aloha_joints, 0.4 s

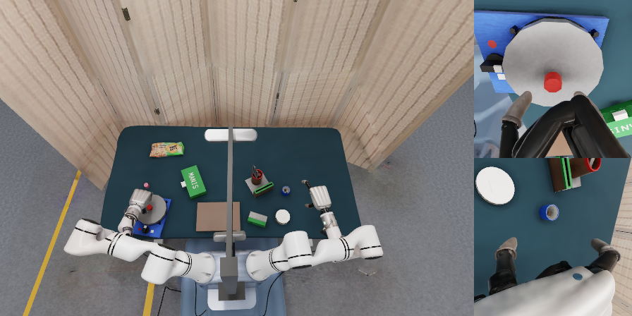R joints 5 -65 2 -90 -95 87 -4, 324 -377 183, 50 28 -82, 82 14 55, 103, tips 13 67 146, 6 162 148, -8 78 94, -25 81 77, -43 76 77. L joints -25 -50 2 -107 68 54 28, 324 408 111, -5 -29 -96, 98 -17 0, 54, tips 24 87 128, 44 132 144, 34 76 79, 51 74 70, 61 80 51. Camera -149 -3 1396, 49 -3 -87, -5 -100 1
[-0.430, -0.873, 0.042, -1.863, 1.189, 0.945, 0.488, 0.54, 0.024, 0.087, 0.128, 0.044, 0.132, 0.144, 0.034, 0.076, 0.079, 0.051, 0.074, 0.070, 0.061, 0.080, 0.051, 0.092, -1.141, 0.042, -1.574, -1.656, 1.515, -0.069, 1.00, 0.013, 0.067, 0.146, 0.006, 0.162, 0.148, -0.008, 0.078, 0.094, -0.025, 0.081, 0.077, -0.043, 0.076, 0.077]

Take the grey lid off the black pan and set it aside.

[-0.419, -0.943, 0.044, -1.811, 1.186, 0.965, 0.510, 0.47, 0.023, 0.088, 0.127, 0.044, 0.130, 0.144, 0.034, 0.076, 0.079, 0.051, 0.074, 0.070, 0.061, 0.080, 0.051, 0.092, -1.141, 0.042, -1.574, -1.656, 1.515, -0.069, 1.00, 0.013, 0.067, 0.146, 0.006, 0.162, 0.148, -0.008, 0.078, 0.094, -0.025, 0.081, 0.077, -0.043, 0.076, 0.077]
